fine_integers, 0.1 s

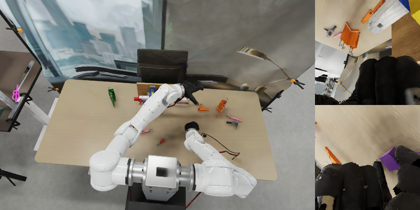R 391 -216 21, 0 -25 -97, -100 1 -1, 35, tips -27 -130 205, -21 -170 200, -21 -125 110, -6 -125 109, 8 -117 98. L 513 -187 273, -26 -56 -79, 93 -35 -6, 93, tips -69 79 201, -51 215 202, -19 123 108, -9 124 93, 8 116 92. Camera -135 20 1262, 50 2 -86, 7 -100 2
39088,-21567,2095,20742,-21030,2685,3510,-2680,-12981,20473,-2125,-16964,19972,-2087,-12478,11036,-577,-12502,10934,818,-11732,9827,51298,-18749,27343,22018,15573,-8068,9288,-6939,7901,20070,-5120,21460,20159,-1925,12305,10806,-905,12403,9350,756,11562,9241

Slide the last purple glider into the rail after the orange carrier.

38978,-21603,1409,20782,-21013,2652,3125,-2702,-12956,20481,-2106,-16936,19962,-2089,-12479,11035,-581,-12504,10929,810,-11736,9814,51309,-18738,27342,22029,15578,-8069,9359,-6929,7903,20074,-5118,21458,20159,-1926,12306,10805,-906,12404,9349,752,11566,9235
